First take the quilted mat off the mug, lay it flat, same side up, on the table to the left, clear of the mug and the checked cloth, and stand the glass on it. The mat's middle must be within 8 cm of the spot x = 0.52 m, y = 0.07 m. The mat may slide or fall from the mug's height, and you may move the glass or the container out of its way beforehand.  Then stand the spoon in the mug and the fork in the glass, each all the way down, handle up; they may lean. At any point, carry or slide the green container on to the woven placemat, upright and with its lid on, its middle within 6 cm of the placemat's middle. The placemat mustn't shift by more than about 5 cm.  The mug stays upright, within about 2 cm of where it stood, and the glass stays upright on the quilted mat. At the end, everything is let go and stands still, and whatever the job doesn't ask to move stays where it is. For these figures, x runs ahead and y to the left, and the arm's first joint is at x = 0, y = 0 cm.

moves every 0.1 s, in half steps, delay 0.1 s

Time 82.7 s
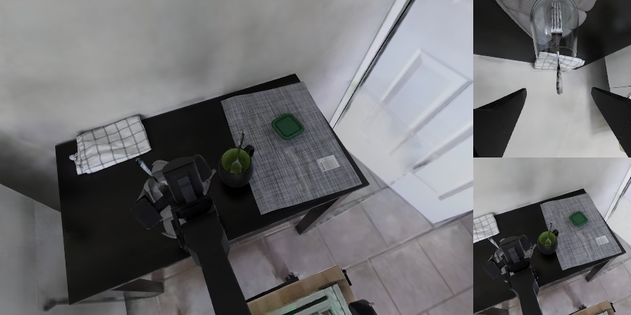C562 R450648316441555559429501429086

done
